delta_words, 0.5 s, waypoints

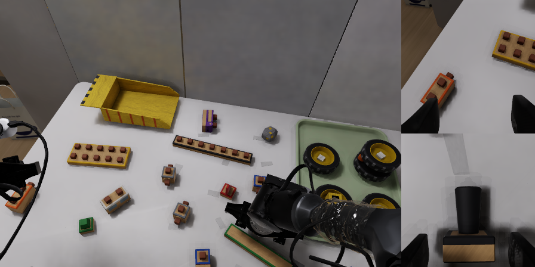R 139 670 263, 11 97 23, 92 -1 -39, 56. L -362 475 291, -20 70 68, 96 0 29, 51. Camera 693, 0 78 62, 100 0 0

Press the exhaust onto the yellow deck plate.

R down 5 away 1 tipaway 0 close 42 L right 0 tipaway 0 open 1
